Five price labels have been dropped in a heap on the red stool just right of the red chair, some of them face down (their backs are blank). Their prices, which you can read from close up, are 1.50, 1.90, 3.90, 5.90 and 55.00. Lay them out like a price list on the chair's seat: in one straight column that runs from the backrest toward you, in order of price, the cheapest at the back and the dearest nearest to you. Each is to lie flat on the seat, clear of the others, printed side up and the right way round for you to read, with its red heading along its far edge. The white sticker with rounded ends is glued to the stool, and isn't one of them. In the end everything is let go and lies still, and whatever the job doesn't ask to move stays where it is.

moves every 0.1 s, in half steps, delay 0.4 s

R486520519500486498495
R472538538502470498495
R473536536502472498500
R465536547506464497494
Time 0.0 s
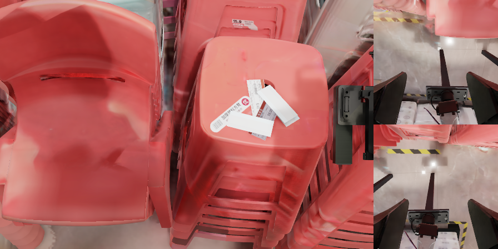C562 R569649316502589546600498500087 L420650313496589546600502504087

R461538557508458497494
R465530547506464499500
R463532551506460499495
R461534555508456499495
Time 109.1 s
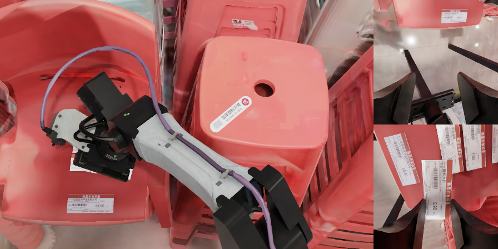C562 R471713333460591513517493598036 L426682302532583546593463500061

R478500494498486504500 L504500498
R478500496498488504500
R478498496498490504500
R482494494498492504500
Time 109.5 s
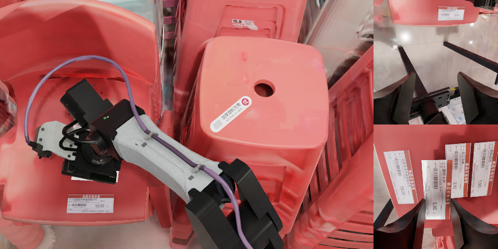C562 R465721334460591507505494600036 L427683302536583543591459502061

R484490495498494504500
R484488495500494504500
R484488495498494504500
R486490495498494504500
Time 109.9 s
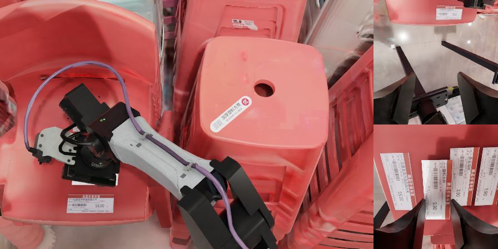C562 R464727333461592504501496600036 L428682301537582543591458503061

R486492495498494502500
R486484497500496504500
R486484497500496504500
R486482497500496504500
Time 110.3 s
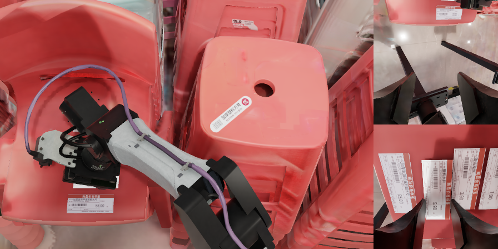C562 R464729333462593502501498600036 L428683301537582543591458503061

R486484497500496504500
R486484497500496504500
R486482497500496504500
R486484497500496504500
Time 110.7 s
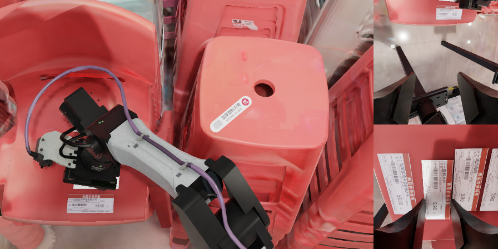C562 R464730333463593502500498600036 L428683301537582543591458503061

R490484497
R494490497
R500494500
R500494500
R500494502
R500494502
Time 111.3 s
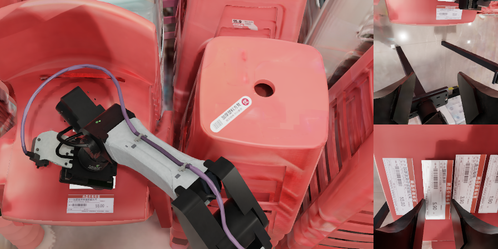C562 R463728332461592501499498600036 L428683301537582543591458503061

R500496504
R500496502
R500496502
R500496502
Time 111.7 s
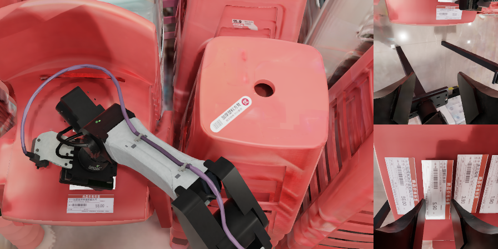C562 R463728332461592500498499600036 L428683301537582543591458503061

R500496502
R500496502
R500496502
R500496502
R500496502
R500496502
R500496502
R500496502
R500496502500500500514
R500496502500500500512
R500496502500500500508
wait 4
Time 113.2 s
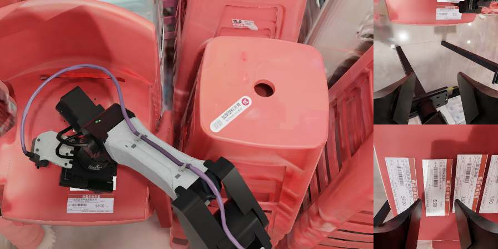C562 R463728332461592500498499600047 L428683301537582543591458503061

hold
R498486502502500502500
R496470504505500507500
R498444504507500509500
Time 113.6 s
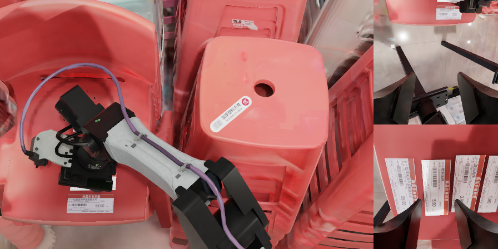C562 R462727332461592501498499600047 L428683301537582543591458503061

R500420504511502511500
R516394496511504511500
R536382485509508509500
R564394478504512504500
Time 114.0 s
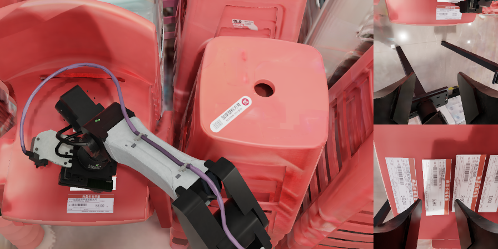C562 R462727332461592501498499600047 L428683301537582543591458503061

R586412478500518502500
R602444483496522498500
R604466488494524497500
R587482490494520497500
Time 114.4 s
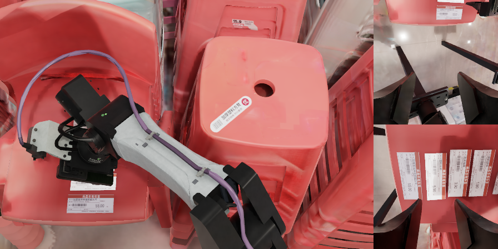C562 R464713332456590506499493600047 L428683301537583543591458503061

R585490492494520499500
R585492494496520500500
R581492496498520502500
R580486499500520502500
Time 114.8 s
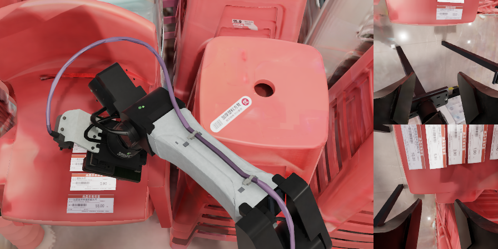C562 R478703330457590509507494600047 L428683301537583543591458503061

R576484501502518504500
R572484501502516504500
R550486499502512504500
R538486498502508504500
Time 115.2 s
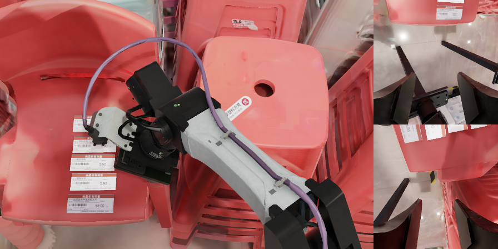C562 R491703329460591509515497599047 L428683301537583543591458503061

R535488493502506502500
R535490489
R535488489500506502500
R531490489
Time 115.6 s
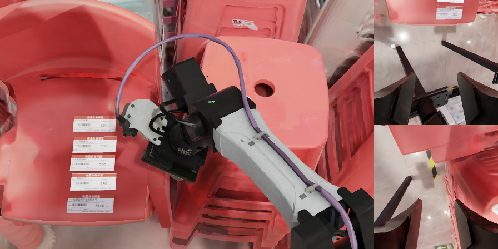C562 R504701331461591513526498597047 L428683301537583543591458503061

R527494486
R526496484498502500500
R523494486500504500500
R525494486
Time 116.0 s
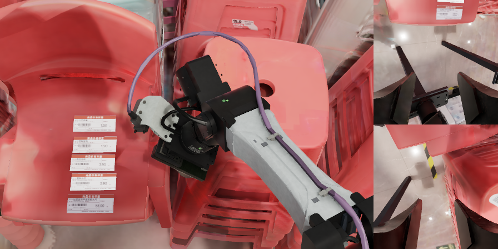C562 R508699331461591515529497596047 L428683301537583543591458503061

R523494486
R517496488
R511498487
R507500487
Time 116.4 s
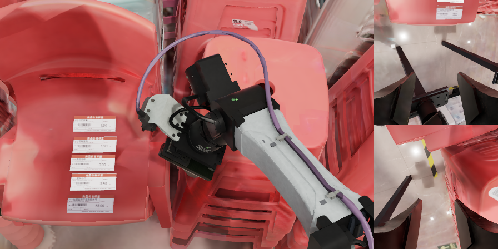C562 R511699331461591515530497595047 L428683301537583543591458503061

R507500487
R507500487
R505498490
R502498496
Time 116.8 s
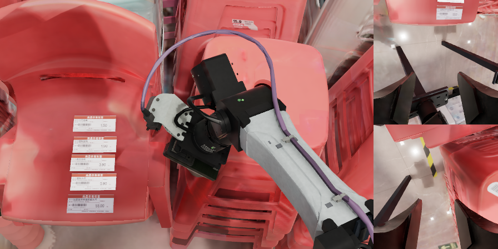C562 R512698331461591516531496595047 L428683301537583543591458503061

hold
hold
hold
hold
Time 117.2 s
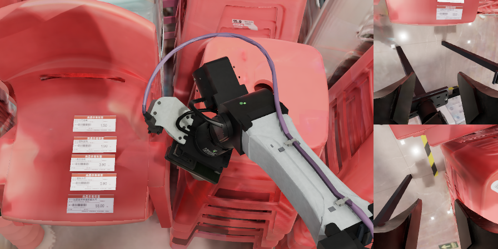C562 R513698329461591516531497595047 L428683301537583543591458503061

hold
hold
hold
hold
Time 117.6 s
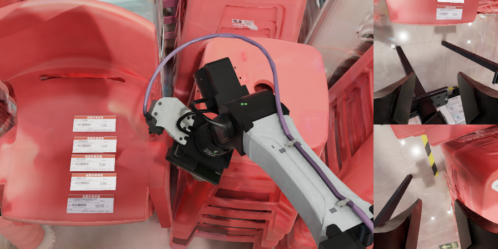C562 R513698329461591515531497595047 L428683301537583543591458503061

hold
hold
hold
hold
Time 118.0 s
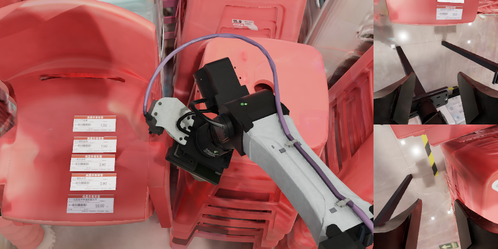C562 R513698329461591515531497595047 L428683301537583543591458503061

hold
hold
hold
hold
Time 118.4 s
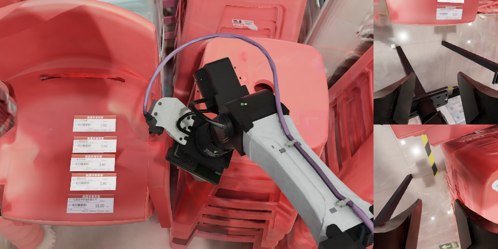C562 R513698329461591515531497595047 L428683301537583543591458503061

done
